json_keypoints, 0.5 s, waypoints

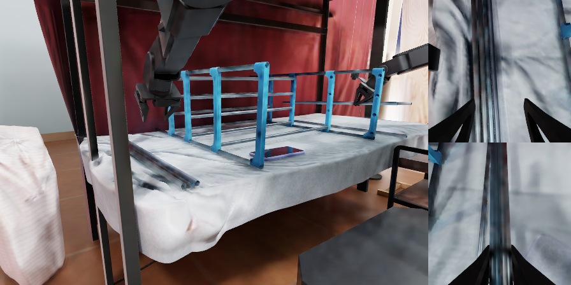R 473 -452 119, 56 5 -83, 10 -99 1, 23. L 503 487 121, 55 -1 -83, -2 -100 0, 58. Camera -186 717 210, 83 -51 -22, -52 -85 -1
{"right": {"points": [405.7, -457.3, 217.9, 470.9, -430.3, 118.5, 475.2, -473.4, 119.0]}, "left": {"points": [436.8, 487.9, 221.5, 502.4, 447.9, 121.4, 503.7, 525.8, 121.5]}}

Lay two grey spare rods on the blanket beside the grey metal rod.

{"right": {"points": [415.1, -463.4, 126.7, 482.6, -448.1, 28.1, 484.0, -468.1, 28.0]}, "left": {"points": [433.6, 490.8, 172.2, 498.5, 453.6, 70.4, 495.7, 532.6, 70.4]}}
